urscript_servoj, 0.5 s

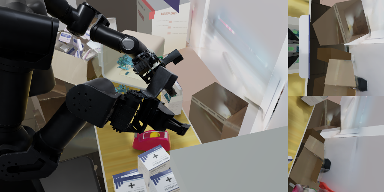R joints 22 -9 -24 -153 15 72 51, 356 -332 296, 78 20 -59, 26 -97 1, 107. L joints -38 12 -64 -76 84 29 61, 503 -19 106, 57 -3 -82, -7 -100 -1, 15. Camera 55 -836 877, 27 71 -65, 93 -36 0
servoj([0.3833, -0.1571, -0.4109, -2.6652, 0.2587, 1.2626, 0.8861]) # right
rq_move(0) # right
servoj([-0.6696, 0.2072, -1.1172, -1.3275, 1.4678, 0.5143, 1.0624]) # left
rq_move(220) # left

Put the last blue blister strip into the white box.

servoj([-0.5656, 0.3712, -1.0409, -1.7462, 1.5986, 0.5262, 1.2569]) # left
rq_move(140) # left
